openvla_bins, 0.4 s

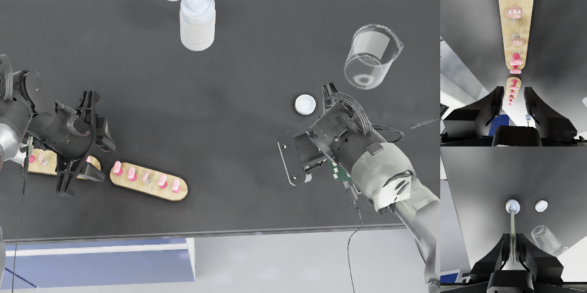R 192 -10 1026, 23 4 97, -32 -94 11, 7. L -183 21 1046, 35 39 85, 18 -92 35, 34. Camera 1044, 0 -35 -94

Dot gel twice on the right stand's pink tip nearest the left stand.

128 128 128 128 128 128 0 132 133 140 128 131 127 88
